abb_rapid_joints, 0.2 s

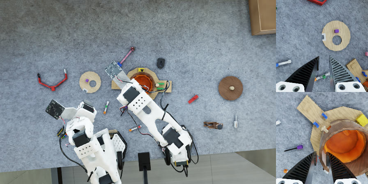R joints -38 6 -6 89 -87, 168 6 80, 2 0 -100, 62 -78 2, 11. L joints -20 -63 50 73 -57, 148 155 101, 48 14 -86, 69 -67 27, 11. Camera 156 -9 696, 1 1 -100, -10 -100 -1
T_ROB_R: MoveAbsJ [-37.7,5.9,-6.3,89.4,-87.4], vmax, fine, tool0;
T_ROB_R: g_MoveTo 10.5;
T_ROB_L: MoveAbsJ [-19.6,-63.1,49.7,73.3,-56.7], vmax, fine, tool0;
T_ROB_L: g_MoveTo 11.4;

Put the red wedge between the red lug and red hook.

T_ROB_R: MoveAbsJ [-32.7,15.0,-23.4,96.5,-89.2], vmax, fine, tool0;
T_ROB_R: g_MoveTo 11.3;
T_ROB_L: g_MoveTo 10.7;
